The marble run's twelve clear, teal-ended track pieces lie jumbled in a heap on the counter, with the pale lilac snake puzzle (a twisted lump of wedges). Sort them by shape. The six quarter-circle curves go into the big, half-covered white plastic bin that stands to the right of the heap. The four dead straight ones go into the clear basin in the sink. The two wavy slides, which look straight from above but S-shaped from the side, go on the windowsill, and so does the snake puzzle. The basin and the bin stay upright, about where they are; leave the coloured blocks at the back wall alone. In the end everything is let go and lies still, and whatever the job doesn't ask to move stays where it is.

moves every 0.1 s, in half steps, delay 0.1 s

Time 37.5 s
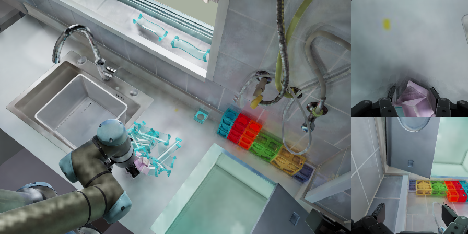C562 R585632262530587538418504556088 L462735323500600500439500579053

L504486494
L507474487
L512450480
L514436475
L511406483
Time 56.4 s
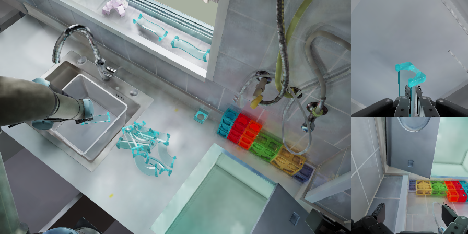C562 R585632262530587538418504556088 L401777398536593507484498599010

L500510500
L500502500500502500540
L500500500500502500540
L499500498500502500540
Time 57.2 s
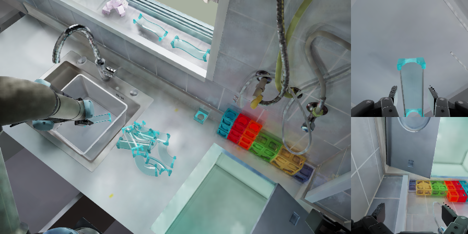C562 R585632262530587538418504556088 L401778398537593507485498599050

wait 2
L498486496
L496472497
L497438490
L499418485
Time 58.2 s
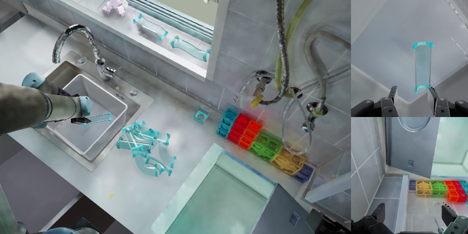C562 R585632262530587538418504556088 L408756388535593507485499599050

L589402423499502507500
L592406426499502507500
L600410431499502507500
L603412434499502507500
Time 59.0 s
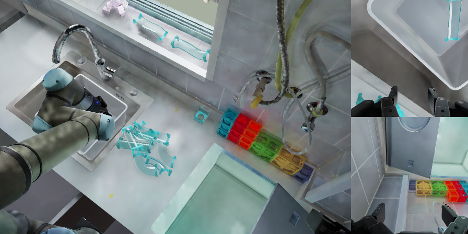C562 R585632262530587538418504556088 L445723364526596505487498599050

L617426438499502507500
L617430438499500507500
L609454445
L601472451
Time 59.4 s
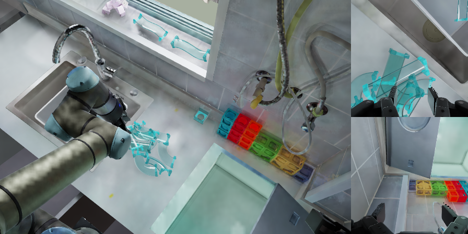C562 R585632262530587538418504556088 L466711353523597504488498599050

L570502469
L545516482501502502500
L515520495
L507510496
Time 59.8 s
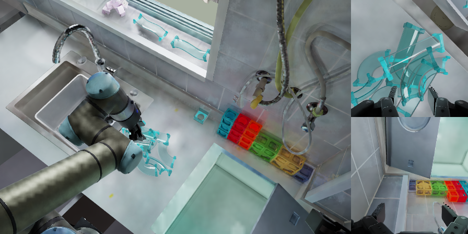C562 R585632262530587538418504556088 L476712349522597504489498599050

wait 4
L500504500
L502506499
L502506499
L502506499
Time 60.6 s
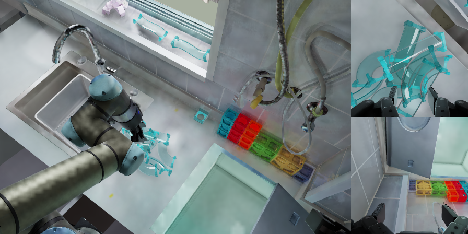C562 R585632262530587538418504556088 L476713349522597504489498599050

L500506500
L500504500
L500504500
L502504499
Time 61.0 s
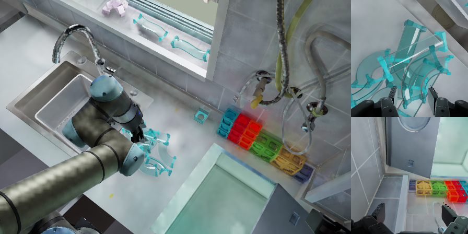C562 R585632262530587538418504556088 L476714349522597504489498599050

L502506499
L502504499
L500506500
L500506500
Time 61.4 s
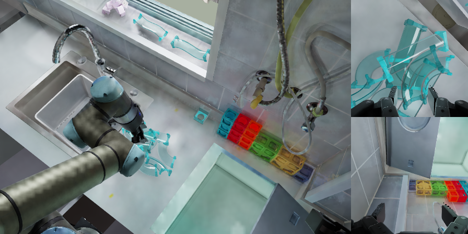C562 R585632262530587538418504556088 L477715349522597504489498599050

L500504500
L500504500
L503504501
L503506501
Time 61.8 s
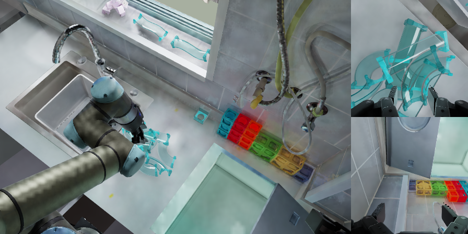C562 R585632262530587538418504556088 L477716349522597504489498599050

L503506501
L500506500
L500506500
hold
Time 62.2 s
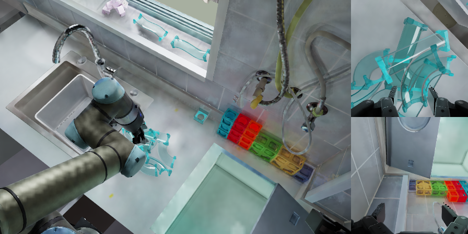C562 R585632262530587538418504556088 L477717349522597504489498599050

L502504499
L502504499
L502506499
L501506502
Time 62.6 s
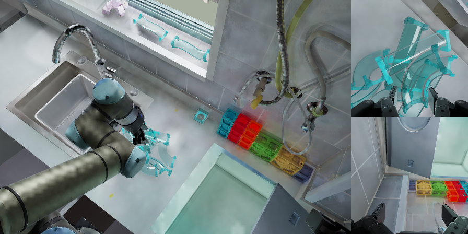C562 R585632262530587538418504556088 L477717349522597504489498599050

L500506500
L500504500
L500504500
L503504501
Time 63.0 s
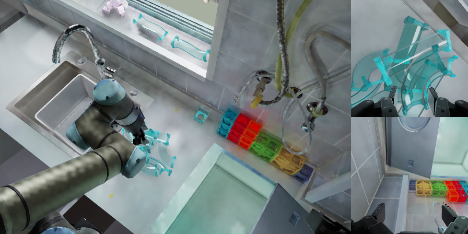C562 R585632262530587538418504556088 L477718349522597504489498599050

L502506499
L502506499
L500506500
L501504502
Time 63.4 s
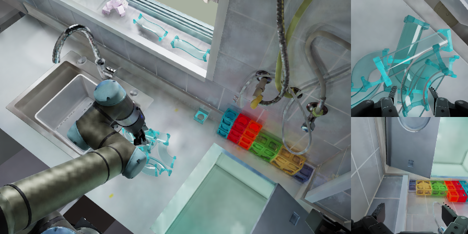C562 R585632262530587538418504556088 L478719349522597504489498599050

L500504500
L500504500
L500504500
L503506501
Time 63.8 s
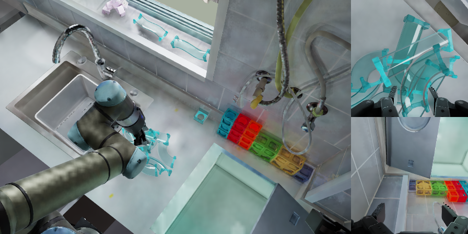C562 R585632262530587538418504556088 L478720349522597504489498599050

L502506499
L502506499
L500504500
L501506502
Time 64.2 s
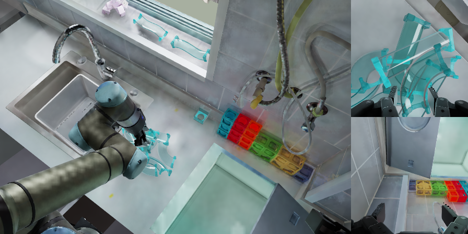C562 R585632262530587538418504556088 L478721349522597504489498599050

L500504500
hold
hold
hold
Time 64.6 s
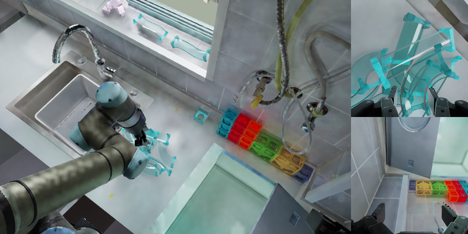C562 R585632262530587538418504556088 L478721349522597504489498599050

hold
L500500500500498500460
L500500500500498500460
L500498500500500500460
L500498500500500500461
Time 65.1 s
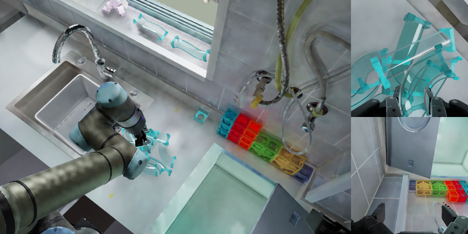C562 R585632262530587538418504556088 L478721349522597504488498599039

L500498500500500500461
L501498502500500500461
L501484502
L498470501
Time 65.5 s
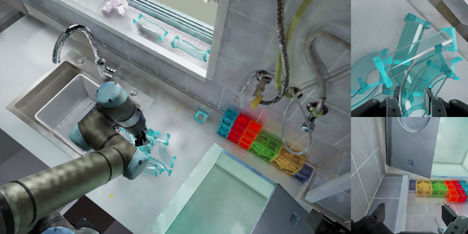C562 R585632262530587538418504556088 L478721349522598504488498599039

L498442501
L498428501
L499424503
L499436503
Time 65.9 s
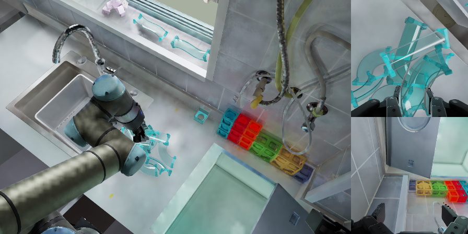C562 R585632262530587538418504556088 L478710349522598504488498599039

L499462503
L499484503
hold
hold
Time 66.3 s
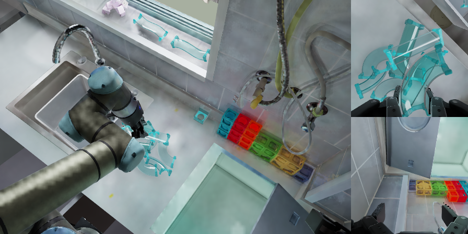C562 R585632262530587538418504556088 L477705349522598504488498599039

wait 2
L518492486
L535488471498498501490
L569476442495496503490
L587470424493494504490
L610462408491492505490
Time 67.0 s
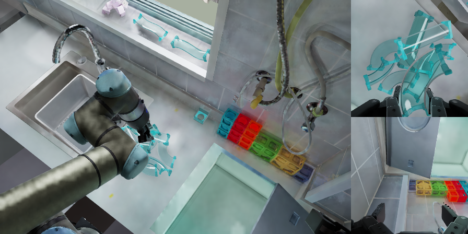C562 R585632262530587538418504556088 L488702340520598502486501599039

L616462405490490507490
L621464402488490508490
L619464403488490508490
L618470402487488509490
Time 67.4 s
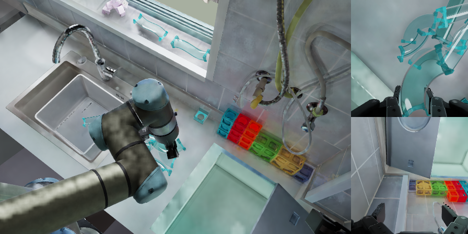C562 R585632262530587538418504556088 L509695323516599497480507598039

L621472402488488511490
L621478402488488511490
L619482403488488511490
L606500412488490508490
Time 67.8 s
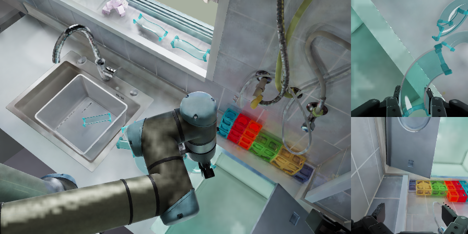C562 R585632262530587538418504556088 L532690306510599490472513595039

L593512423490492507490
L573538440494492505490
L561552449495492507490
L538580465495494507490
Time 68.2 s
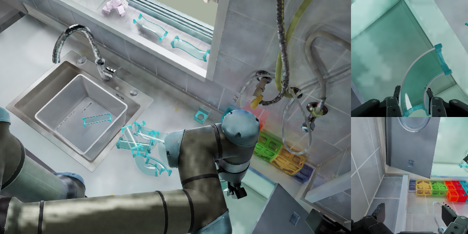C562 R585632262530587538418504556088 L547695294507599485466516593039

L523596475494494505490
L511624486494494505490
L507642487494494505490
L503630492496498505490
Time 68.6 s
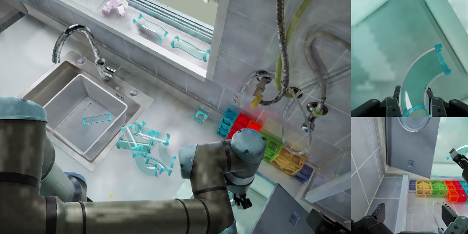C562 R585632262530587538418504556088 L550716290504598482462519591039

L499606494
L497566499
L497546499
L497520499
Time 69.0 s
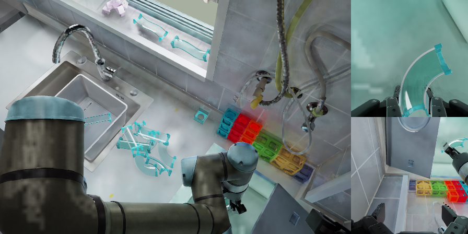C562 R585632262530587538418504556088 L551730290504598481462519590039

L497512499
L497502499501500502515
L497502499501500502515
L497500499501500502515
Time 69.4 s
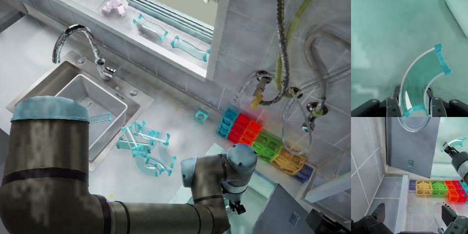C562 R585632262530587538418504556088 L550732290503598481461519590040

L499500498500500500513
hold
hold
hold
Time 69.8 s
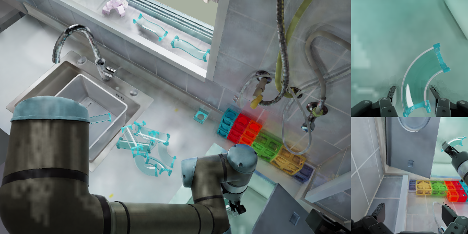C562 R585632262530587538418504556088 L550732290503598481461519590053

hold
L500484500
L501468502
L497434508502502499500
L494414514502504499500
L480384531504512498500
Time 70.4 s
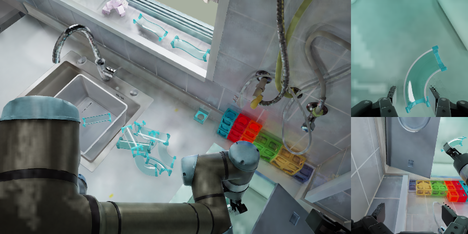C562 R585632262530587538418504556088 L550722290503598482462518591053

L470374542505520497500
L462380549507524496505
L464400548507524496505
L453426553507524496505
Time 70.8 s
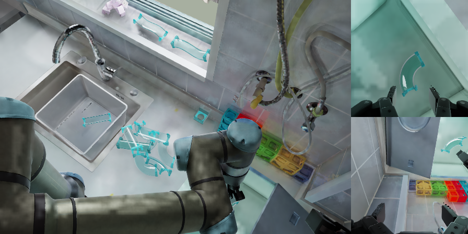C562 R585632262530587538418504556088 L543701298502599485475515596058

L443440560507526496500
L425466574508528498500
L416482581508532498500
L403506592508536498500
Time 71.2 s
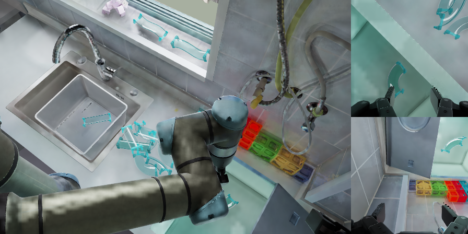C562 R585632262530587538418504556088 L531694311502599489493511599059

L395520594510538497500
L389534599511540499500
L389538599511540499500
L393546602509536500500
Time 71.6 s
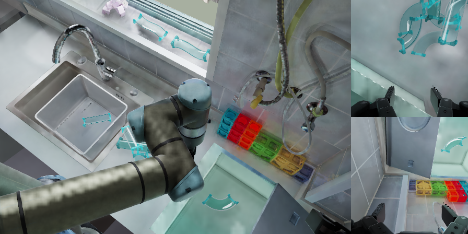C562 R585632262530587538418504556088 L512699328501600495518505598059

L394550601509534500500
L406558593507526501500
L417562583505522502500
L448556551503512501500
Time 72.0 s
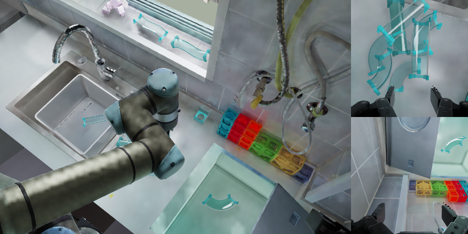C562 R585632262530587538418504556088 L495708345501600500536500593059

L470548529501506502500
L490528507
L494514505
hold
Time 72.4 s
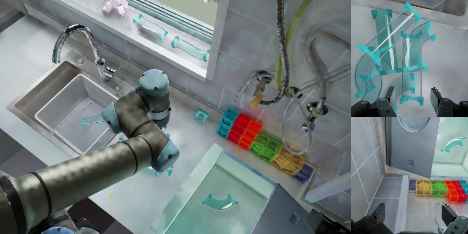C562 R585632262530587538418504556088 L491714349500600500538500592059

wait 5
L500502500
hold
L500504500
L499506498
L499508498
L499508498
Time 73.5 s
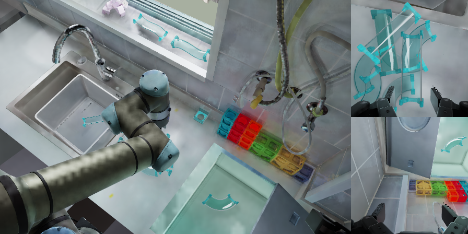C562 R585632262530587538418504556088 L491715349500600500538500592059

L500506500
L500504500
L500504500
L499506498
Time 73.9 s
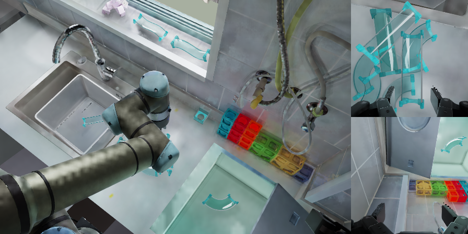C562 R585632262530587538418504556088 L491716349500600500538500592059

L499506498
L499506498
L502506499
L500508500
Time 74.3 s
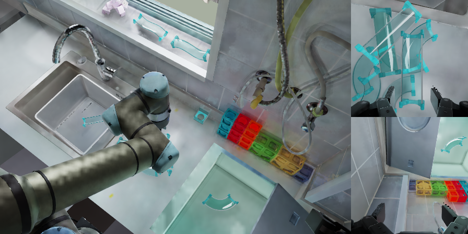C562 R585632262530587538418504556088 L491717349500600500538500592059

L499506498
L499504498
L499504498
L502506499
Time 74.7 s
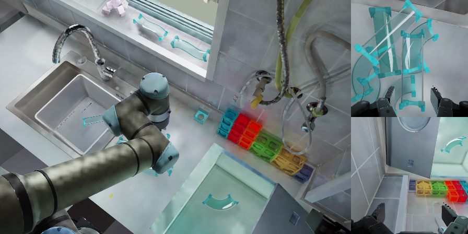C562 R585632262530587538418504556088 L491718349500600500538500592059

L502506499
L500506500
L499506498
L499506498
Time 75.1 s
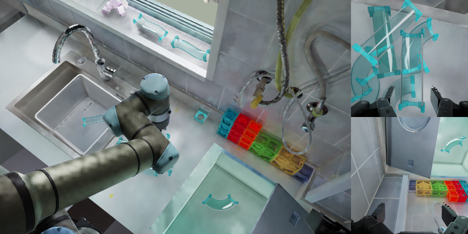C562 R585632262530587538418504556088 L491719349500600500538500592059

L499506498
L502506499
L502506499
L500506500
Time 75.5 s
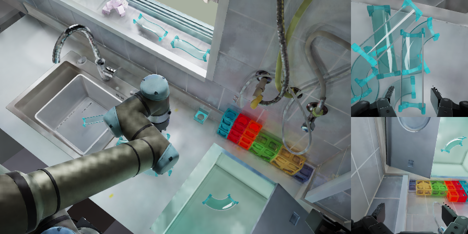C562 R585632262530587538418504556088 L491720349500600500538500592059

L499506498
L499506498
L499504498
L500504500
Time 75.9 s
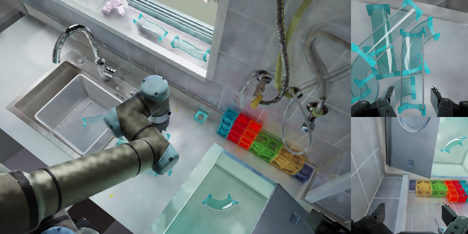C562 R585632262530587538418504556088 L491721349500600500538500592059

L499506498
L499508498
L499506498
L502506499
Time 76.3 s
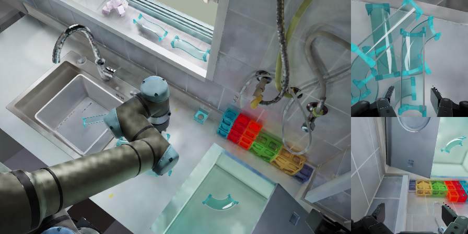C562 R585632262530587538418504556088 L491722349500600500538500592059

L502506499
L500506500
L499506498
L499506498
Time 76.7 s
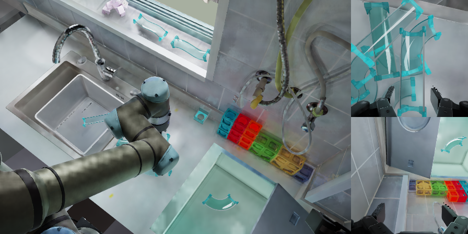C562 R585632262530587538418504556088 L491722349500600500538500592059

L499506498
L502506499
L502506499
L500506500
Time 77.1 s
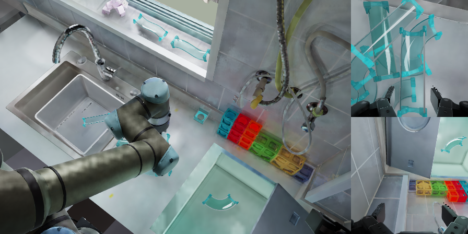C562 R585632262530587538418504556088 L491723349500600500538500592059

L499504498
hold
hold
hold
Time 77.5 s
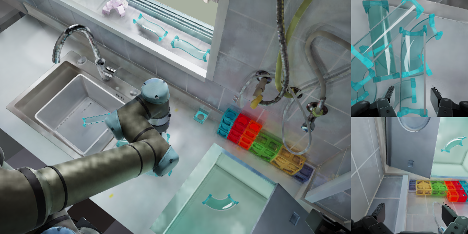C562 R585632262530587538418504556088 L491724349500600500538500592059

hold
L502500499500500500460
L502500499500500500460
L500500500500500500460
L500500500500500500460
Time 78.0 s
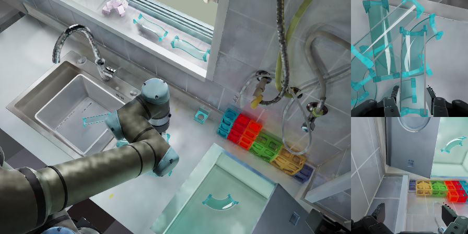C562 R585632262530587538418504556088 L491724349500600500538500592038

L500498500500500500463
L500498500500500500463
L500498500500500500463
hold
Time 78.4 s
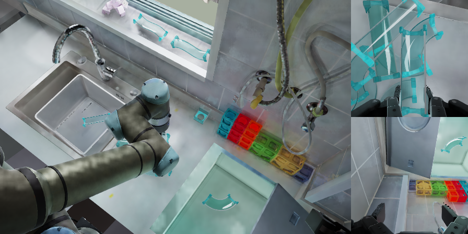C562 R585632262530587538418504556088 L491724349500600500538500592038

L500484500
L500470500
L501444502
L501428502
L503426501
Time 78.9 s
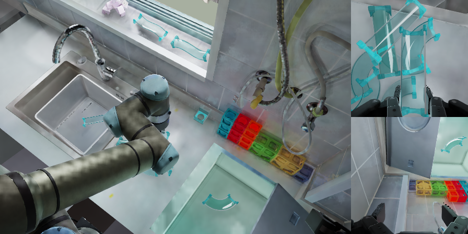C562 R585632262530587538418504556088 L491716349500600500538500592038

L500436500
L500464500
L501484502
hold
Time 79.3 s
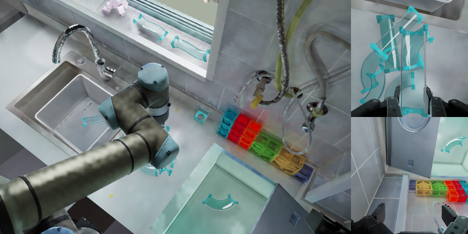C562 R585632262530587538418504556088 L491708349500600500538500592038

hold
L482506509
L463512516
L428526535498494501490
L406534545496490502490
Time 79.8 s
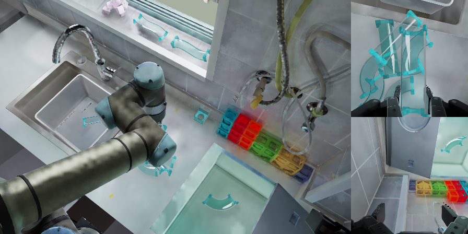C562 R585632262530587538418504556088 L485709351500600500538500593038

L384544559495484503490
L381546561496482505490
L376550565494480505490
L378548569494478505490
